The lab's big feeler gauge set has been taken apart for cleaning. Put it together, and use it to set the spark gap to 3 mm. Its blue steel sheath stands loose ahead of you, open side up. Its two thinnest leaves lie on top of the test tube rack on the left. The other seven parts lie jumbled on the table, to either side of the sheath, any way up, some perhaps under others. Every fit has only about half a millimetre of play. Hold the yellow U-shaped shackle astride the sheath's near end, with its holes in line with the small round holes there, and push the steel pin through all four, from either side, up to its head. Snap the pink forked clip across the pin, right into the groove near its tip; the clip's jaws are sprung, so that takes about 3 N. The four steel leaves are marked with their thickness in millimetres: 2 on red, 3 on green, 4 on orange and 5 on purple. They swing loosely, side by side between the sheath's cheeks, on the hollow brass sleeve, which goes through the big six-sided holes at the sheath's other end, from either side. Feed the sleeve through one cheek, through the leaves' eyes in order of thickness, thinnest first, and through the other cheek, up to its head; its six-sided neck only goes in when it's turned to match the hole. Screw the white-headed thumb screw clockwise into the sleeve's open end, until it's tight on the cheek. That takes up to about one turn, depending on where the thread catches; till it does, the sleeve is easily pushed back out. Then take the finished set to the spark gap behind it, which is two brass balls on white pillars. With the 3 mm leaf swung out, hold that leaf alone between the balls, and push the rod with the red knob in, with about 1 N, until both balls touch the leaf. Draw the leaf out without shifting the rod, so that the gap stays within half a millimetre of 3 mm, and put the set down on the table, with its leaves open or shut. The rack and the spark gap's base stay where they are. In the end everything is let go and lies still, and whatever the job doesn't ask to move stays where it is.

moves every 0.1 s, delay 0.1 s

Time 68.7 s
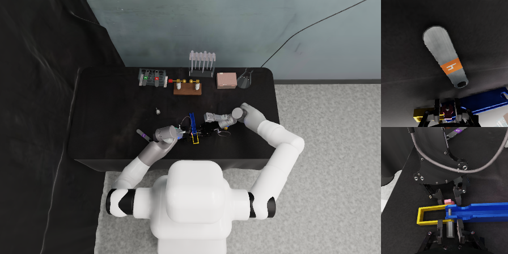C571 R516806347420557482484509598024e603719307 L505808346543587525485479597026e427768270

hold
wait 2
R506491502 L496489498
R512483503 L493478497
R519484506500504498510 L489477508505504504508
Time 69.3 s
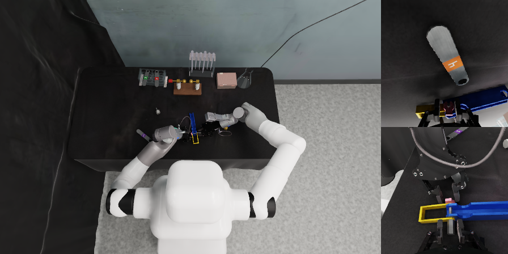C571 R518803347420557481484509598024e605718306 L504805345543587524485480597026e425767271

R523489507501508497510 L485482517509508507508
R529494507501513495507 L483488524512511508505
R535498507501516493500 L483492527513512509500
R536498507502516494500 L482494528512512511500
